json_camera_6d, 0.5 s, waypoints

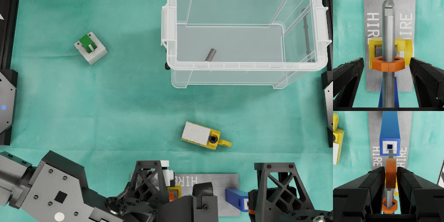R 146 159 447, -2 18 98, 1 98 -18, 9. L 7 169 517, 39 17 91, 1 98 -19, 51. Camera 687, -1 -19 -98
{"right": {"position": [0.146, 0.159, 0.447], "rotation": [1.000, -0.005, 0.017, 0.008, 0.983, -0.184], "gripper": 0.009}, "left": {"position": [0.007, 0.169, 0.517], "rotation": [0.922, -0.084, -0.377, 0.011, 0.981, -0.191], "gripper": 0.051}}

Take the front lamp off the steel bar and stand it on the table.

{"right": {"position": [0.147, 0.162, 0.467], "rotation": [1.000, 0.002, 0.006, 0.000, 0.983, -0.181], "gripper": 0.000}, "left": {"position": [0.006, 0.170, 0.521], "rotation": [0.928, -0.073, -0.365, 0.007, 0.984, -0.180], "gripper": 0.023}}
